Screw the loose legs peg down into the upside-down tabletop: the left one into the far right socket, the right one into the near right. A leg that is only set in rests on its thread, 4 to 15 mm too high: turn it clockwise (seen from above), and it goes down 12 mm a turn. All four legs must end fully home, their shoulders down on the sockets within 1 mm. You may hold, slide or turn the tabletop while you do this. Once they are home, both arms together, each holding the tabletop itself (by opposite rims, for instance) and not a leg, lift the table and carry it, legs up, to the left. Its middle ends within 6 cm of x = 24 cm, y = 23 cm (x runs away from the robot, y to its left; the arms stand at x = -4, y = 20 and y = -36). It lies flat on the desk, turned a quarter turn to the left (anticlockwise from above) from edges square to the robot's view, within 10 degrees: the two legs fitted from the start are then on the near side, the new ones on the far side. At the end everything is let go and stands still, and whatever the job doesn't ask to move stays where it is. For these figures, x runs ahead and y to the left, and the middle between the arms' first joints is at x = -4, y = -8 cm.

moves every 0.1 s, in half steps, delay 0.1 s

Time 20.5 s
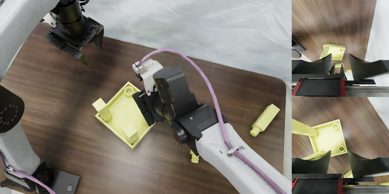C569 R506648300462576553583502556062 L461628331488599506552501586062

R558484477479540485500
R558486477479540488500
R560490478478542489500
R561496476476542490500
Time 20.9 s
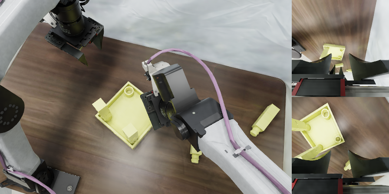C569 R514647294479587545591501541062 L461628331488599506552501586062

R564500478474542489500
R564506478471542490500
R565514473468542490500
R563516472467540492500
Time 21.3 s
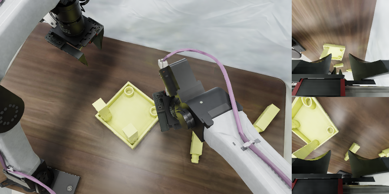C569 R522647288491594533597501523062 L461628331488599506552501586062

R561514471468540495500
R558514469467540497500
R553512469468536499500
R537510478477526500500
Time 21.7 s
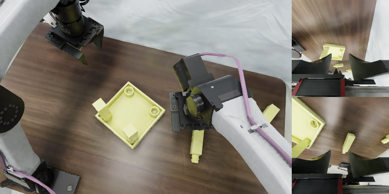C569 R532648283500599515600499502062 L461628331488599506552501586062

R530510481480522502500
R527508479479520504500
R529508478479520504500
R527508481482518503500
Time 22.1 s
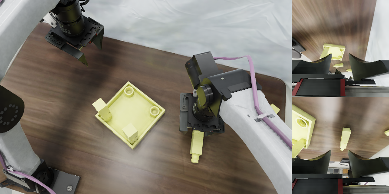C569 R537649280501600504600500491062 L461628331488599506552501586062

R520506486487514502500
R517506487487512502500
R518506485487512502500
R520506482485512502500
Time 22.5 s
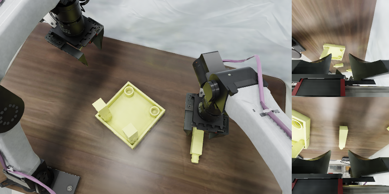C569 R539650279499600499599501485062 L461628331488599506552501586062

R523506481485512502500
R518506485487510502500
R511504490491506499500
R508504491493504500500
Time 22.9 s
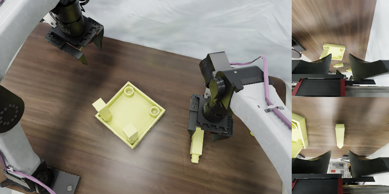C569 R541650277498600494598501480062 L461628331488599506552501586062

R507504492496504500500
R507504492496504500500
R508504491494504499500
R508504491496502500500
R506504494
